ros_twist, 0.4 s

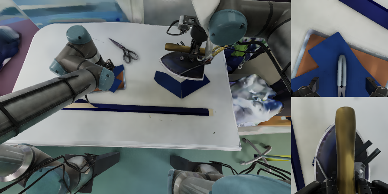R 550 -203 229, 0 -1 -100, 98 -18 0, 34. L 509 243 57, -1 1 -100, -50 87 1, 88. Camera 158 -28 746, 32 3 -95, 6 -100 -2

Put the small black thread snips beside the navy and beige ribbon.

right_twist: {linear: {x: 0.000, y: 0.000, z: 0.000}, angular: {x: 0.00, y: 0.00, z: 0.00}}
right_gripper: {position: 0.000}
left_twist: {linear: {x: -0.001, y: 0.004, z: -0.055}, angular: {x: 0.00, y: 0.00, z: 0.00}}
left_gripper: {position: 0.047}
